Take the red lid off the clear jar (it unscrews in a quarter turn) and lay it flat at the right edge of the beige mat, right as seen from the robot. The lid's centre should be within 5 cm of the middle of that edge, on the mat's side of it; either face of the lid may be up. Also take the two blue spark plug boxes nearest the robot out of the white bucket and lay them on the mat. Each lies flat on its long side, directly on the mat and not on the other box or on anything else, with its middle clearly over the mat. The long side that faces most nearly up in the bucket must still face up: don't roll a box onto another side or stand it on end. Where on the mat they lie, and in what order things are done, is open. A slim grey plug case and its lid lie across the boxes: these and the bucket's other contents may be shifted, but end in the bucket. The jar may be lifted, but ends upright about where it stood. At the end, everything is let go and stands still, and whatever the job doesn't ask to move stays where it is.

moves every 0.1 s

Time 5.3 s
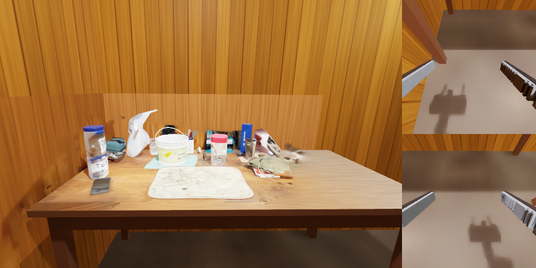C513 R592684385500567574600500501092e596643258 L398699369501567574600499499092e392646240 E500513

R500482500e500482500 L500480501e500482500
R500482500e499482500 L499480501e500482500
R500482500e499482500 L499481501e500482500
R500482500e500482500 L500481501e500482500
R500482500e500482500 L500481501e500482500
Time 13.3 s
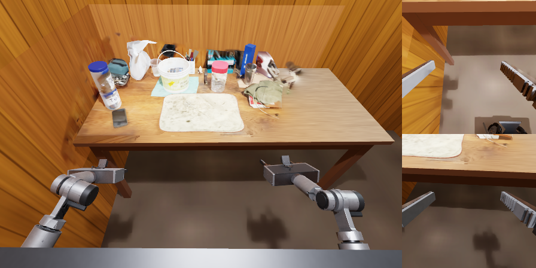C548 R568670363492558581600501509092e587637231 L405679358501580560600500499092e393637246 E500548

R446490464506495502500 L518465488485500501500
R446491464507494502500 L518464487484501500500
R446490465507494501500 L519462488485501500500
R446490464506495501500 L519463488485501500500
R445489464507495502500 L519463489486501500500
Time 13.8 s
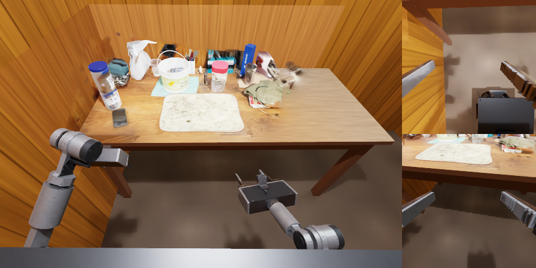C548 R541665346483548586598501519092e576635211 L413662351501593536600500497092e401631269 E500548

R445490464507495502500 L518462488486500500500
R446491464506495502500 L518461488485500500500
R446490464506495502500 L517465490486501500500
R445490463506495502500 L516467491488501500500
R452491467506495501500 L513473493490501500500
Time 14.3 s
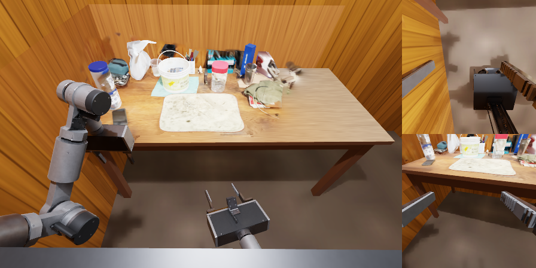C548 R509658326472534590596502529092e562623192 L423642344500600508600500496092e414615290 E500548

R457491472505495501500 L510479494492501500500
R471493482503497501500 L507486496495500500500
R483496489502499501500 L504491498
R492498495 L502495499
R498499499
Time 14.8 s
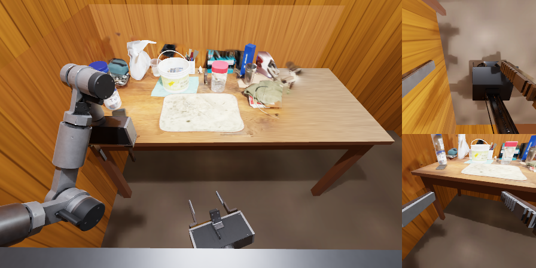C548 R497656318468529590594502533092e556617187 L426637342500600501600500496092e417609295 E500548

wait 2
B505499500
B510498500
B514497500
B517496500
B518496500
